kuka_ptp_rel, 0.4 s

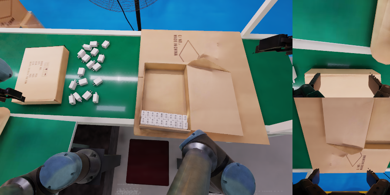R joints 46 -127 111 -95 -70 -40, 377 -356 427, 48 2 -87, -1 100 2, 88. L joints 123 -96 121 -116 -91 30, 270 638 164, 0 0 -100, -7 100 0, 88. Camera 70 -6 778, 37 4 -93, 6 -100 -2

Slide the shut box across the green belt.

L: PTP_REL {A1 -0.26, A2 4.52, A3 5.04, A4 -9.56, A5 0.00, A6 -0.27}
